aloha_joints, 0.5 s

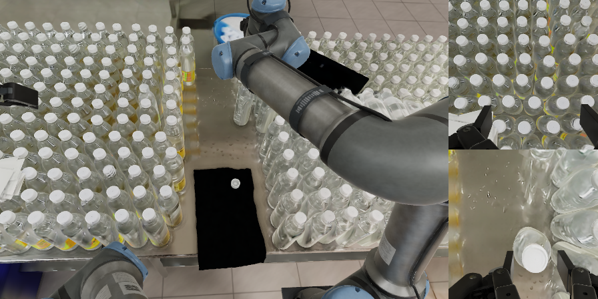R joints -65 -112 -83 -63 85 22, 694 -157 233, 23 0 -97, 2 -100 0, 46. L joints -45 -53 -110 -84 70 40, 374 364 444, 51 2 -86, 2 -100 -1, 87. Camera -3 -1 864, 54 -8 -84, -5 -100 7
[-0.779, -0.920, -1.918, -1.467, 1.217, 0.690, 0.99, -1.136, -1.963, -1.442, -1.095, 1.482, 0.388, 0.53]

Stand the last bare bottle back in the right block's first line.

[-0.779, -0.920, -1.918, -1.467, 1.217, 0.690, 0.99, -1.136, -1.975, -1.475, -1.048, 1.481, 0.389, 0.52]
